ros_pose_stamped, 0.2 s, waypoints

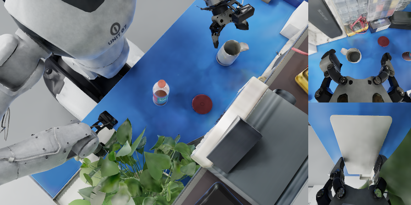R 221 -288 61, 1 0 -100, 100 2 1, 89. L 358 343 193, 80 -23 -56, -27 -96 0, 120. Camera 432 -190 1050, -15 18 -97, 76 65 0
right_pose: {position: {x: 0.2214, y: -0.2882, z: 0.0608}, orientation: {x: 0.701, y: 0.713, z: 0.003, w: 0.002}}
right_gripper: {position: 0.0888}
left_pose: {position: {x: 0.3578, y: 0.3432, z: 0.1933}, orientation: {x: 0.874, y: -0.121, z: 0.466, w: 0.064}}
left_gripper: {position: 0.1202}

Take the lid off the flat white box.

right_pose: {position: {x: 0.2141, y: -0.2684, z: 0.0526}, orientation: {x: 0.698, y: 0.716, z: 0.001, w: -0.001}}
right_gripper: {position: 0.0744}
